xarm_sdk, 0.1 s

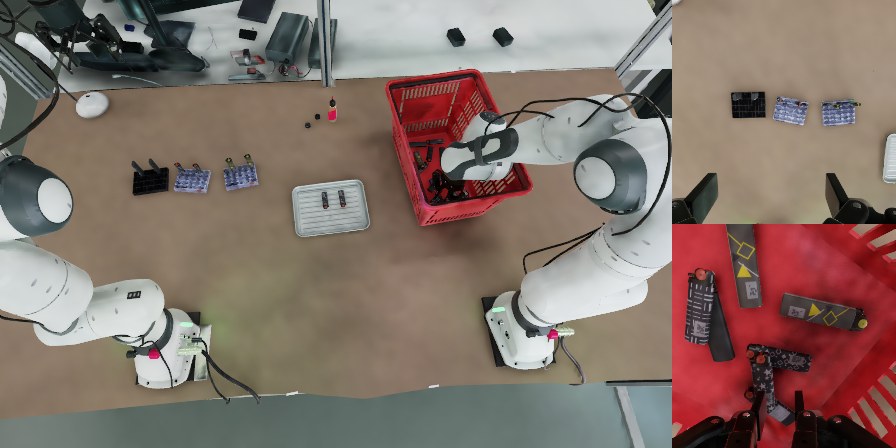R 393 -357 54, -17 16 -97, -74 -67 2, 28. L 556 552 531, -1 -1 -100, 10 -99 1, 88. Camera -175 15 1166, 41 -1 -91, -5 -100 -1
right.set_servo_cartesian([392.7, -356.7, 53.6, 178.7, 13.5, -48.1])
right.set_gripper_position(269)
left.set_servo_cartesian([556.2, 551.6, 530.5, 179.3, 0.6, 6.0])
left.set_gripper_position(850)

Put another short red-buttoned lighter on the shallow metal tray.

right.set_servo_cartesian([407.3, -344.4, 43.3, 180.3, 15.1, -48.3])
right.set_gripper_position(275)
